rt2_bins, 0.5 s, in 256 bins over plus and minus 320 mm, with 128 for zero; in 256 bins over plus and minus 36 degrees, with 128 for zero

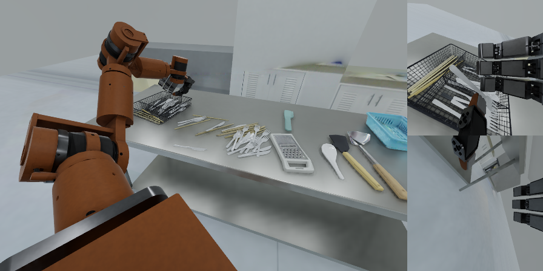R 501 -437 -225, 58 13 -80, -15 99 5, 114, tips -129 -30 147, -227 -163 111, -203 -195 108, -176 -221 95. L 530 987 107, -56 9 -83, -20 95 24, 14, tips -133 70 119, -117 88 115, -87 108 115, -63 132 104. Base. Head 53 35. Camera 57 44 513, 50 65 -57, 80 -60 0

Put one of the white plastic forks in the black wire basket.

0 128 128 128 128 128 128 0 128 128 128 128 128 128 128 128 128 128 128 128 127 127 122 130 127 126 228 128 128 128 128 128 128 128 128 128 128 128 128 128 128 128 128 128
